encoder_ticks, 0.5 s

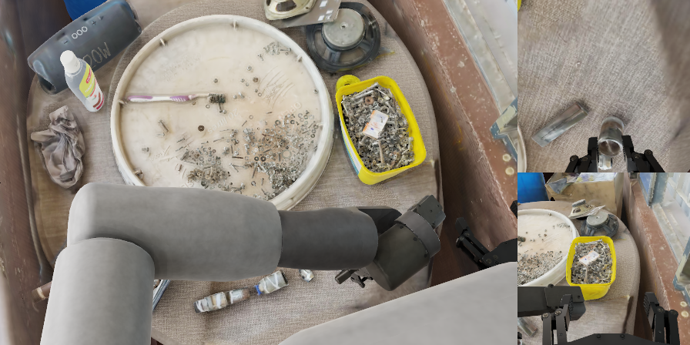R joints -84 10 7 -136 11 -18 -2, 212 -267 222, 95 1 -31, 1 -100 0, 72. L joints -69 -11 115 -84 -129 52 62, 237 -99 43, 15 5 -99, -94 -31 -16, 25. Camera 124 73 915, 32 -9 -94, -28 -96 0
1097,2160,2126,502,2177,1841,2021,72,1265,1926,3359,1095,575,2641,2750,25

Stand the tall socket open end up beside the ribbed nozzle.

1097,2160,2126,502,2177,1841,2021,72,1276,1925,3356,1102,583,2646,2751,38
